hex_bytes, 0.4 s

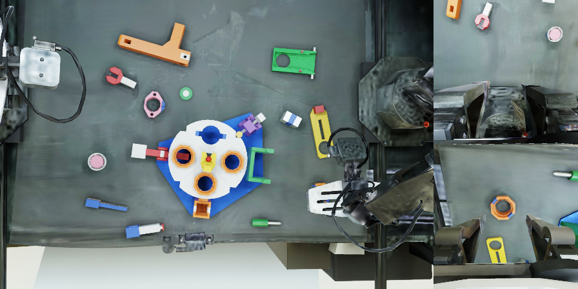R 280 775 -88, -2 100 -2, -100 -2 -5, 62. L -287 610 115, 9 100 0, 1 0 -100, 39. Camera 852, 6 100 3, 100 -6 0

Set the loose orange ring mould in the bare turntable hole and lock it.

8057FE80280080080000380080080080080080060E
